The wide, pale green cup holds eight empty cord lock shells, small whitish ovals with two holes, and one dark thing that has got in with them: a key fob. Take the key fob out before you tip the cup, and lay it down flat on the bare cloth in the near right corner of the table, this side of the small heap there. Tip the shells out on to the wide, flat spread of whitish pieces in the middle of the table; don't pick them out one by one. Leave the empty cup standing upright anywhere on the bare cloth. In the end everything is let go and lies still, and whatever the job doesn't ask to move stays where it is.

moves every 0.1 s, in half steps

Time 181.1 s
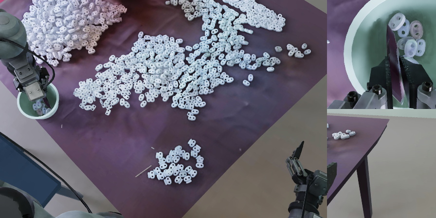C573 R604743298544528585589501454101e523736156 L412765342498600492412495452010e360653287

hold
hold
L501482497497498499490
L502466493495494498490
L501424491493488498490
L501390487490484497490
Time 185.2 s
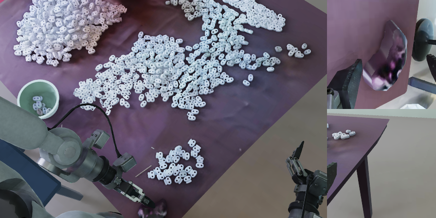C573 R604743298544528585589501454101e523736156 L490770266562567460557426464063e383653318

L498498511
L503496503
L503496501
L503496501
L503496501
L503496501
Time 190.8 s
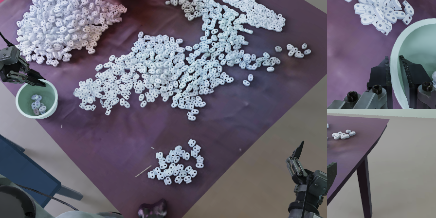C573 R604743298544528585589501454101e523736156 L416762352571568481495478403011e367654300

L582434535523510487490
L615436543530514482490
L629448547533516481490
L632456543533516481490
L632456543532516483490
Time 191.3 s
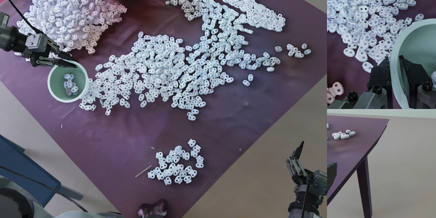C573 R604743298544528585589501454101e523736156 L442751362578562490483505402011e367654299

L630458542532516483490
L632458541534516483490
L631466540537516484490
L631468540537516486490
L632474537539516485490
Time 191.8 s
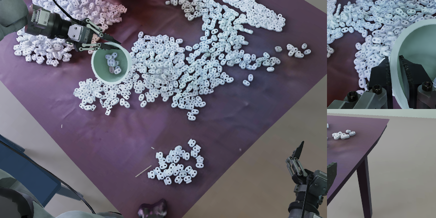C573 R604743298544528585589501454101e523736156 L474744373584554498474539412010e375655310

L632476537542514486490
L629486529542512488490
L629488529542512488490
L615492520541512489490e562502549
L599492518541512489490e557502542
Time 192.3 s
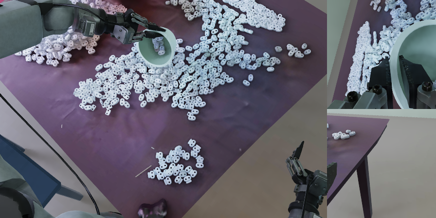C573 R604743298544528585589501454101e523736156 L505742381590543508471572437010e388656322

L569496508538510492490
L555496503536506493490
L529498491534504493490
L515496479532504494490
L500496477529504497490e491490493
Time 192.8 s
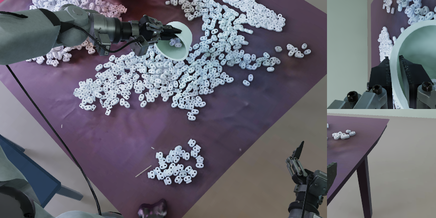C573 R604743298544528585589501454101e523736156 L514742380592535516473589464010e391657324

L494498474529502497490e492486495
L495496476529502497490
L494496474527502498490
L496494478527502498490
L494498474525500499491
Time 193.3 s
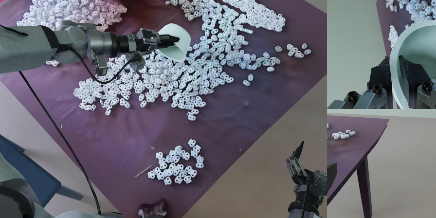C573 R604743298544528585589501454101e523736156 L512742375593528523473596489010e389656322

L494500474525500499491
L494500474525500499491e497492499
L495500476525500499491e503490501
L497498475526502501491
L498498477528500500491
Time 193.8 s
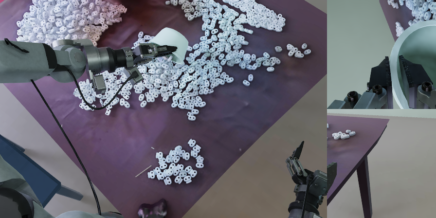C573 R604743298544528585589501454101e523736156 L510743369593522529473596513010e388656321

L497500480530498499491
L494508472531498503491
L494510472532498505491
L496510472531498503491e521498515
L496512474531498503491e530500523
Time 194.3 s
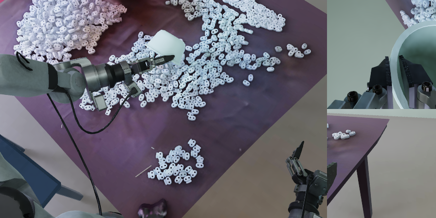C573 R604743298544528585589501454101e523736156 L508745364592514537470587539010e389657322

L500510478525500503491
L500504489516500502491
L500502496507500502491
hold
hold
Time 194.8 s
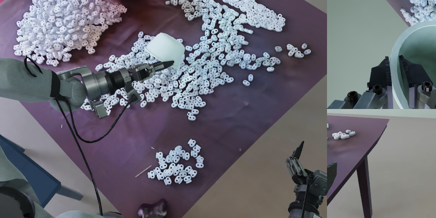C573 R604743298544528585589501454101e523736156 L508746361591512539469582547010e392657324

hold
hold
hold
hold
hold
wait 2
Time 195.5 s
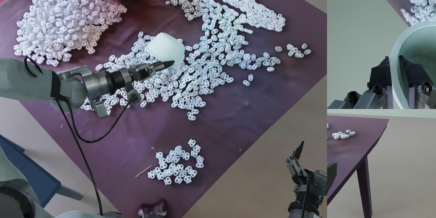C573 R604743298544528585589501454101e523736156 L508746362591512539469582548010e391657324

hold
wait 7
L497498499491500499491
L496494500480500499491
L486486503460500496491
L482480505445500496491
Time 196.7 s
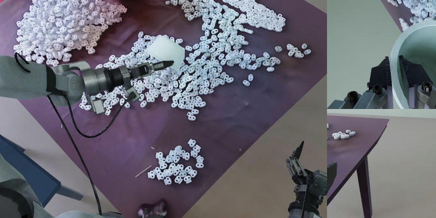C573 R604743298544528585589501454101e523736156 L507745361592519534471591529010e387655321

L478474504438500496491
L481470501438500494491
L477474496437496497491
L473480491435496499491
L471484479436494501491
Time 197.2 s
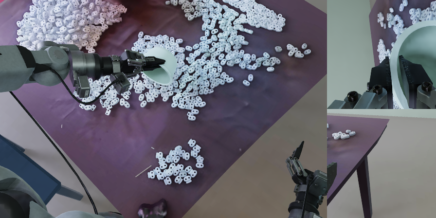C573 R604743298544528585589501454101e523736156 L501741357592535519471591471010e375653310

L468490474438492505491
L467494464438490505491
L466496462438488507491
L465506458437486509491
L464508456438484511491
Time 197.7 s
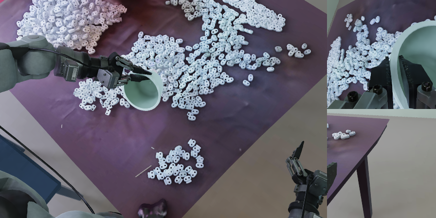C573 R604743298544528585589501454101e523736156 L492742347587549504471557423010e367655299

L463518454439482515491
L463524454443480518491
L462534450443478520491
L458540446442476522491
L457546444443476524491
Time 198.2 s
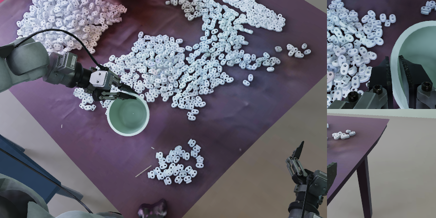C573 R604743298544528585589501454101e523736156 L482750335577563490484504401010e363657294

L460544447445476523491
L470548460459482516491
L477554473472488511491
L483554485486494508491
L489546494495498504491
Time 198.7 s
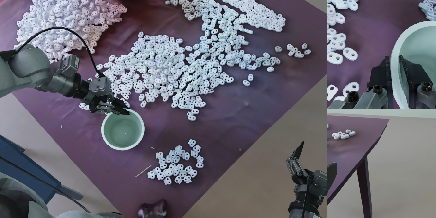C573 R604743298544528585589501454101e523736156 L477761328571567481496477403010e366656298

L494532496
L494524496
L495512498498500501523
L495510498498500501523
L494508496498498501519
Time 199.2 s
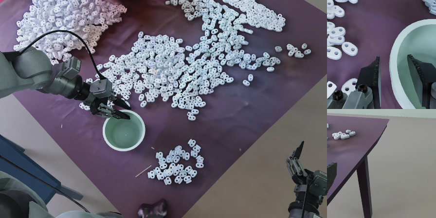C573 R604743298544528585589501454101e523736156 L477764328571567481496477403029e368655301

L495506498498498501506
L495504498
L495504498
L497504497
hold
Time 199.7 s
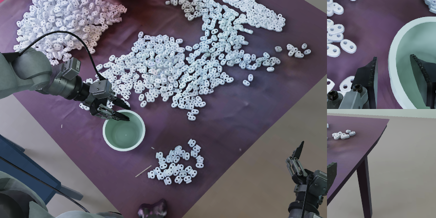C573 R604743298544528585589501454101e523736156 L476765327571568481497476403032e368655301

hold
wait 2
L494488502
L488478502
L482452509502500499506
L475430514504502499506
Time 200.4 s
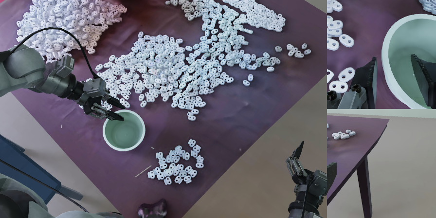C573 R604743298544528585589501454101e523736156 L472760327570568480497475403035e363657294

L473418519503500497509
L473418519503500497506
L482440515504500499505
L490458512
L498478505
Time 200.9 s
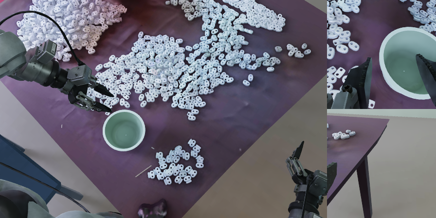C573 R604743298544528585589501454101e523736156 L466746330571568481497476403043e358660281

L501490504
L503496501
hold
hold
hold
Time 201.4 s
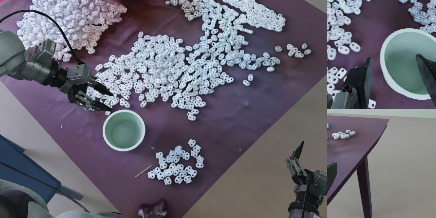C573 R604743298544528585589501454101e523736156 L466745330571568481497476403043e358661281

hold
hold
hold
hold
hold
